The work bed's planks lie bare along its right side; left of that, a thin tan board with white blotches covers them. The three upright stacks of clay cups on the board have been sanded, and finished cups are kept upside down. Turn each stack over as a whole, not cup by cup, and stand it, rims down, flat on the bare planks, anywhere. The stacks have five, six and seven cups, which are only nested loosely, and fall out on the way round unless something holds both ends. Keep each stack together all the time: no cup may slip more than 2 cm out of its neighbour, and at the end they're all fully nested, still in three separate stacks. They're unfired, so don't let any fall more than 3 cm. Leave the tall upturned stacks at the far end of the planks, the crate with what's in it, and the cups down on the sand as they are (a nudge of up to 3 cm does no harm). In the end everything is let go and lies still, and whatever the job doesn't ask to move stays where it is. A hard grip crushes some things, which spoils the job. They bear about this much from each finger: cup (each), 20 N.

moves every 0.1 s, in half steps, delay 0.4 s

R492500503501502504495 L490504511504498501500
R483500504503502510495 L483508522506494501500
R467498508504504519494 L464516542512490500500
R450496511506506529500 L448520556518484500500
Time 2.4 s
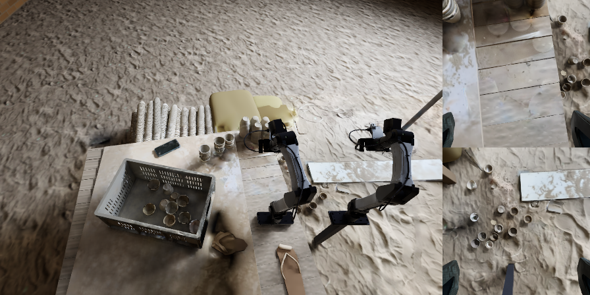C554 R694739431497589545600503502098 L566740423496589545600503503098

R444494513506506531500 L445522561518484500500
R442492512505506535500 L443520565522484501500
R438486510507508537500 L438516568526484500500
R436486510505508539500 L435516566528482500500
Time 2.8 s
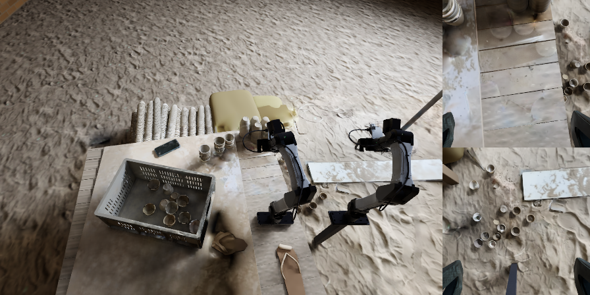C554 R693740431494589545600506501092 L563742426494588547600503506098

R434484507505506541500 L431516565530482500500
R435482503505506541500 L429516563530484502500
R435482501503506541500 L427514559530484502500
R434478499501506540500 L422514556532484504500
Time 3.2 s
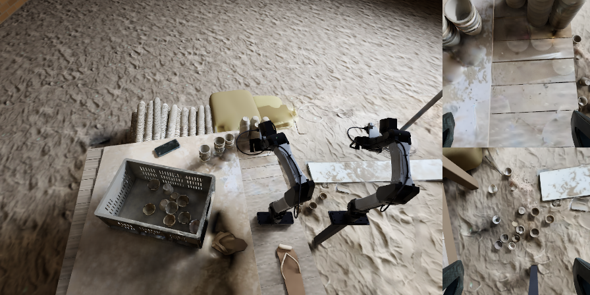C554 R686740432483587546598520498091 L554748433488585552599504516098

R432474497501506540500 L420516552532484504500
R434474497501506540500 L419514546532484504500
R436474493499504540500 L418514541531484506500
R437472491497504540500 L416512537533484509500
